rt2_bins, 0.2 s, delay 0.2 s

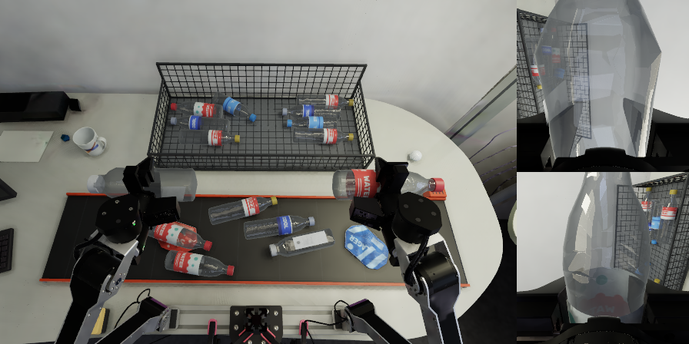R 292 -252 485, 95 1 -31, -31 0 -95, 50. L 292 229 474, 96 0 -28, 28 0 96, 48. Camera 2 2 1048, 45 0 -90, 1 -100 1

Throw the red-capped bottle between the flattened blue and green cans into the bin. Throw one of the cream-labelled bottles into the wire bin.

0 128 129 126 129 150 128 236 128 127 125 128 154 127 246
